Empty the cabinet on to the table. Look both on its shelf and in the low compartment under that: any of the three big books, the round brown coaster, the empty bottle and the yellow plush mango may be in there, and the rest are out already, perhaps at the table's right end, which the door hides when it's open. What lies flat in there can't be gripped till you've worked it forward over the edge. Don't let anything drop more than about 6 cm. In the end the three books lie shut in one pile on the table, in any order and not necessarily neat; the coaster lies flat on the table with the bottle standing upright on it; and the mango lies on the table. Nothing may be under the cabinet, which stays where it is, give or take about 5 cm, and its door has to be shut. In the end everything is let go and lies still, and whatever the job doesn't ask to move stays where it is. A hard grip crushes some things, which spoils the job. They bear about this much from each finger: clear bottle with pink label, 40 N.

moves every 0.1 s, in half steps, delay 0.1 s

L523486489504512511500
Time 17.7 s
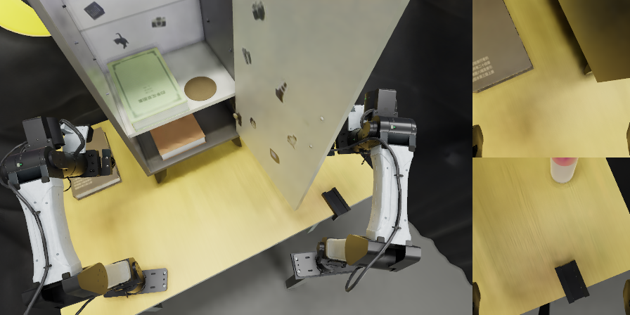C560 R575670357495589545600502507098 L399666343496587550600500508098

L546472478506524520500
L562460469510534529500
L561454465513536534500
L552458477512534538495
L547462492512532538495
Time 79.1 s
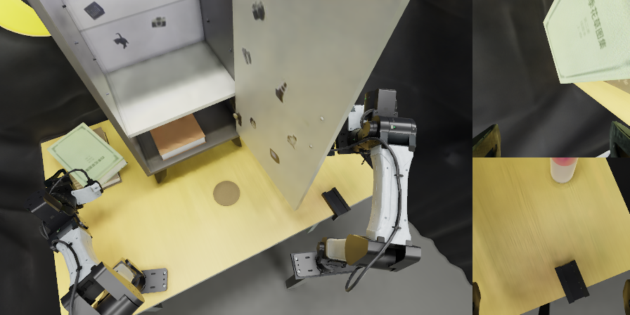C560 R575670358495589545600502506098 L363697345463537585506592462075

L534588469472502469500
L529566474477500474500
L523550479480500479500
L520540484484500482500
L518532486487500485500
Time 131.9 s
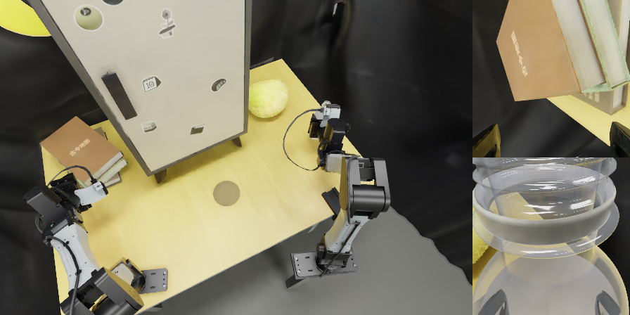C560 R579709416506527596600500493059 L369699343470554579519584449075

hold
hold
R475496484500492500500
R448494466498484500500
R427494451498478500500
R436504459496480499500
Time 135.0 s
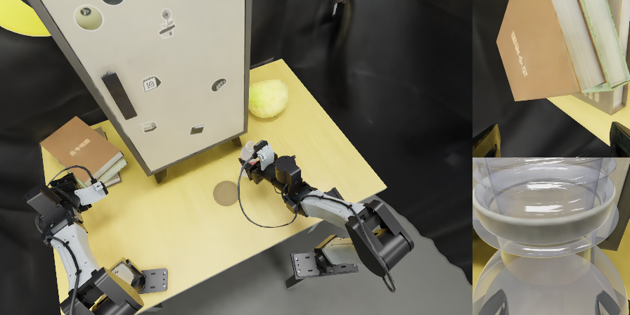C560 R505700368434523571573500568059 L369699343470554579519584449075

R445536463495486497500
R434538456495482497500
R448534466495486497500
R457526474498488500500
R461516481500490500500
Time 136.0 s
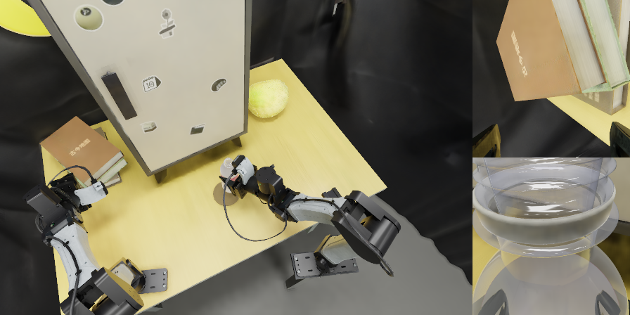C560 R488706357423526558560500580059 L369699343470554579519584449075

R476512488
R476512488498494500500
R478518489
R483518494
R485514495
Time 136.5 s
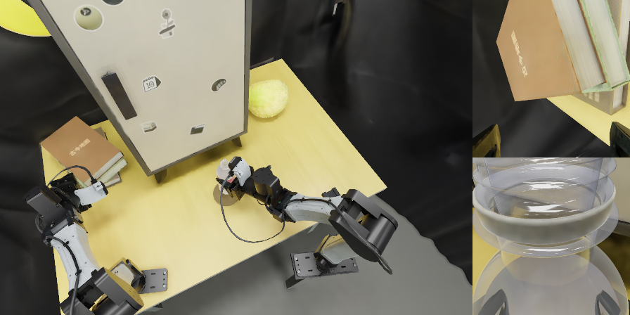C560 R486706355421527555557500582059 L369699343470554579519584449075

R488510497
R490510500
R492512500
R492512500
R494510499
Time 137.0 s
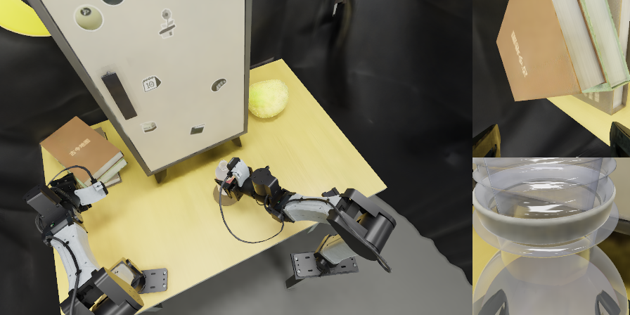C560 R485707354421527555557500582059 L369699343470554579519584449075

R496504499
hold
hold
hold
hold
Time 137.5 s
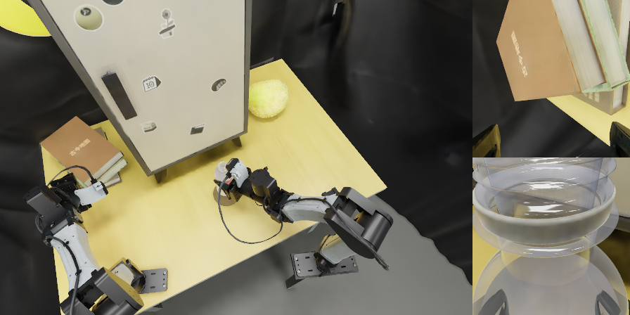C560 R484707354421527555557500582059 L369699343470554579519584449075

hold
R500514500500500500500
R498528498502500502500
R500534498
R503536495
R507530495
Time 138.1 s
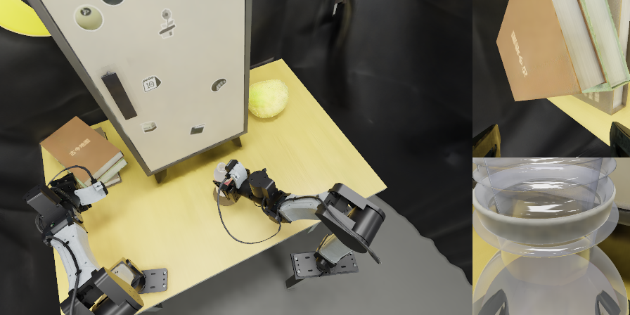C560 R483711355421526555557500582059 L369699343470554579519584449075

R505526495
R508522494500498498500
R508520492
R508512494
R508512492
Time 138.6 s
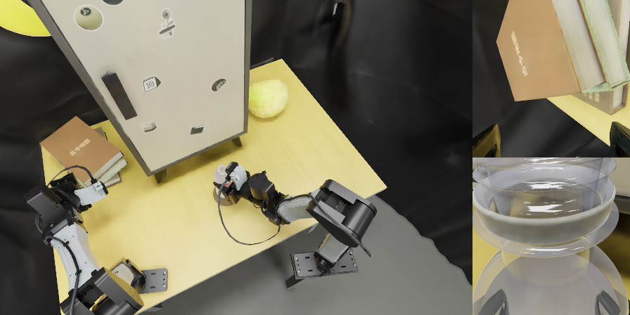C560 R483714355420525555557500582059 L369699343470554579519584449075

R508516492497498495532
R508516492497498495532
R510516492497498495520
R508514494
R505510495
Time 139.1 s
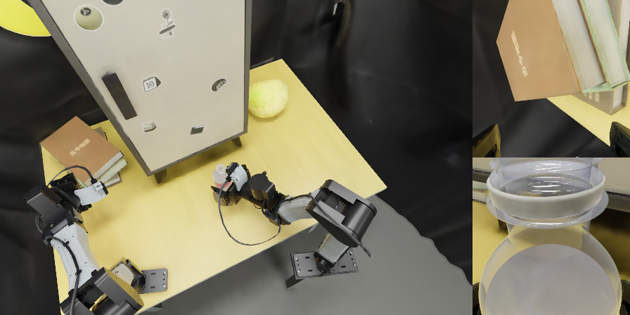C560 R484715354421526555557501582090 L369699343470554579519584449075

R502504498
R502504498
hold
R508502494
R512500491
R527498480498500498500
R539490472
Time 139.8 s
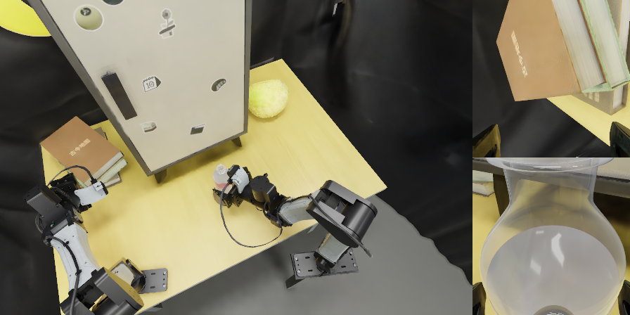C560 R486717352421528554557501582090 L369699343470554579519584449075

R552494463499500496500
R561502458495500493500
R563490459495500493500
R564476461497500495500
R559454464500500500500
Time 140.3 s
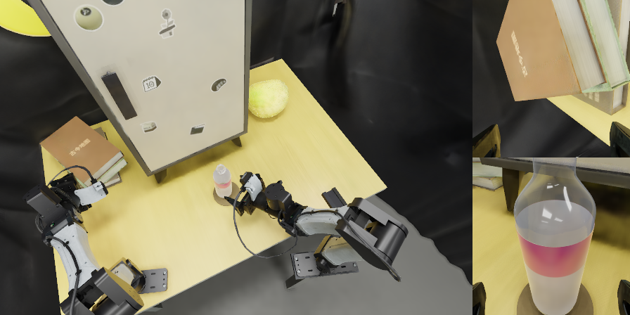C560 R496713345421528554556501583090 L369699343470554579519584449075

R557446464502500502500
R539478474
R522510484492500490500
R507538495489500485500
R504540499489500487500
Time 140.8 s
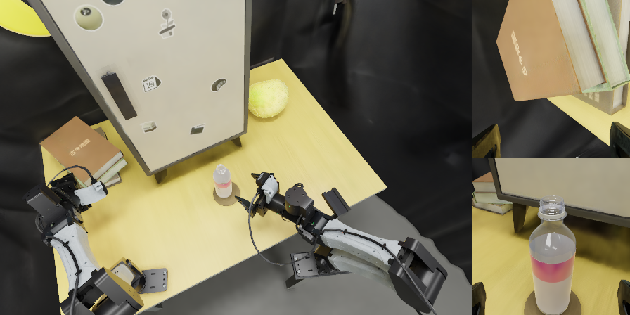C560 R504702340419522555556500583090 L369699343470554579519584449075

R504522501494502492500
R502508502
R502506502
hold
hold
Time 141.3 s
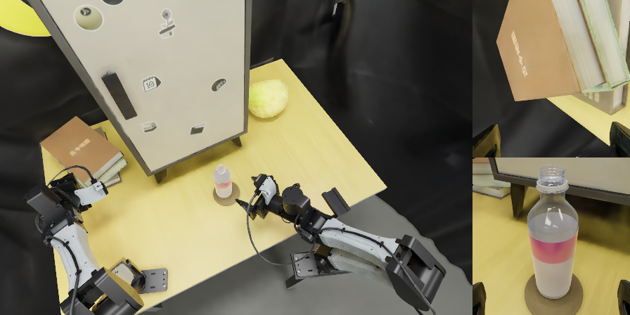C560 R504705339420527554556501583090 L369699343470554579519584449075

hold
hold
hold
hold
hold
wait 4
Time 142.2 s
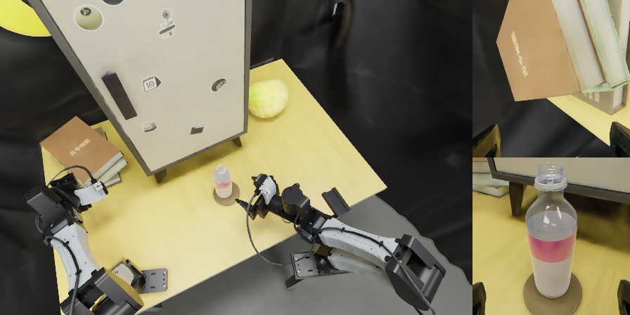C560 R504706340421527555557501582090 L369699343470554579519584449075

hold
hold
hold
hold
hold
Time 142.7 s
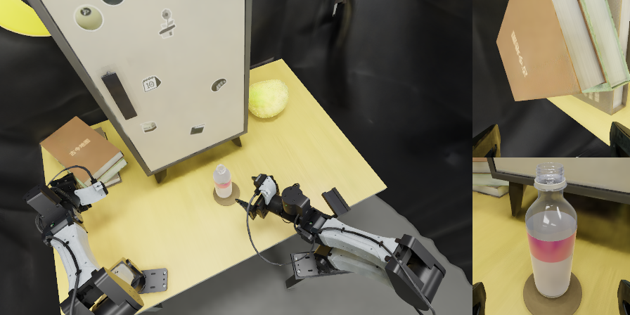C560 R504706340421527555557501582090 L369699343470554579519584449075

hold
hold
hold
hold
hold
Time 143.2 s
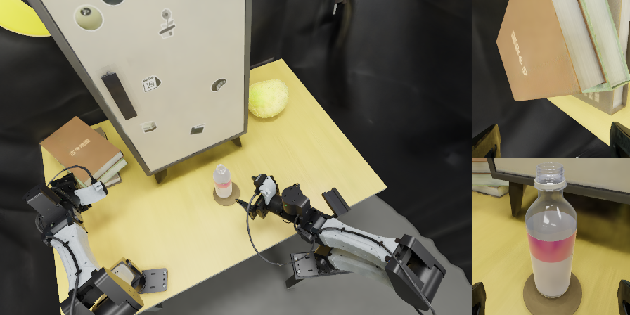C560 R504706340421527555557501582090 L369699343470554579519584449075

done
